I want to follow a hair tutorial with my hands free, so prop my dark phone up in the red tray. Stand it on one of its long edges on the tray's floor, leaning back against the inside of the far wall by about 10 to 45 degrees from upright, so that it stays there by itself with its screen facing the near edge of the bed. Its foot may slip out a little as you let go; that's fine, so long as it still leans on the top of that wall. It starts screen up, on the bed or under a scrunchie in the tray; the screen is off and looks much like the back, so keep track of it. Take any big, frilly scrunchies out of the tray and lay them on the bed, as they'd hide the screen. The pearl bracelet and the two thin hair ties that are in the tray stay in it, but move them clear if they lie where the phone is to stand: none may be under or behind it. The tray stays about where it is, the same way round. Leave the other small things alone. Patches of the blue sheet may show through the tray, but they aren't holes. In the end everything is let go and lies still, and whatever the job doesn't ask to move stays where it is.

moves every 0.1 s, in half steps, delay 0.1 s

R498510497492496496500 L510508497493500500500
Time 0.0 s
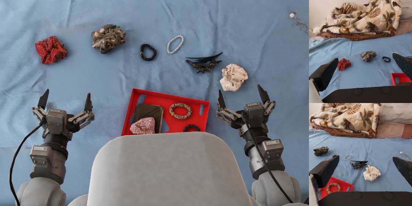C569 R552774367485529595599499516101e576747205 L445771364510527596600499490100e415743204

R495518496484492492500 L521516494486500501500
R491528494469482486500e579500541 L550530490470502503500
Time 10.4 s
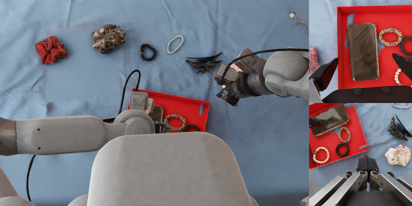C569 R542795367467593518550501587000e624668310 L493817353507595531599497488100e400724315

R509498506 L498498504
hold
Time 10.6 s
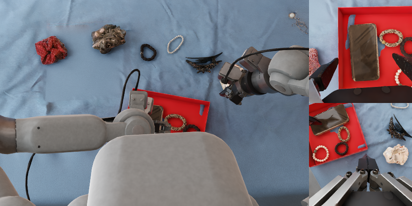C569 R544794368467593518550501587000e625667309 L492816353507595531599497488100e400723316

hold
L500516500
L502532499
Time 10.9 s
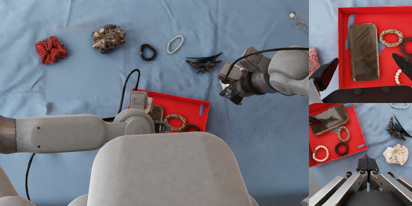C569 R544794368467593518550501587000e625667309 L493817353507595531599497488100e400723316

L500552497
L500562497
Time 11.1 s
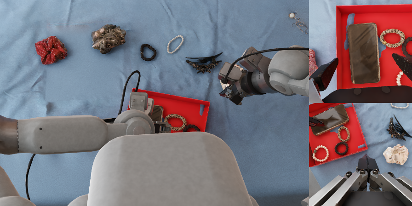C569 R544794368467593518550501587000e625667309 L493820354507595532599497488100e401724316

L498558497
L498550497
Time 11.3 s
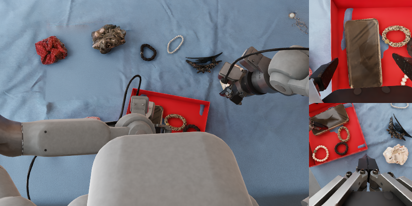C569 R544794368467593518550501587000e625667309 L493826354507595532599497488100e403727315

L498534497
L498522497
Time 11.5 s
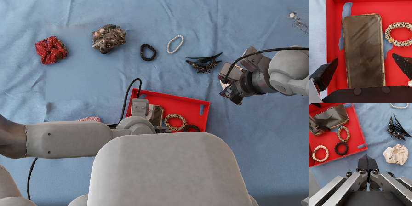C569 R544794368467593518550501587000e625667309 L493831353507595531599497488100e404728315

L500510500
L502504499e500508493
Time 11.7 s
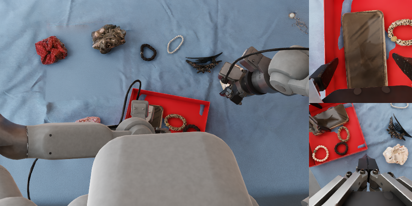C569 R544794368467593518550501587000e625667309 L493832353507595531599497488100e404729314

Le497506492
hold
